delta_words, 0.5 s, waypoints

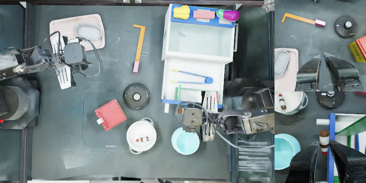R 188 703 -29, -49 87 9, 5 -8 100, 17. L -140 665 128, 63 77 12, 18 0 -98, 0. Camera 861, 3 100 6, 100 -3 0

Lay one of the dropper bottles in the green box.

R right 28 down 25 away 54 tipnear 4 cw 2 tipleft 5 close 17 L right 0
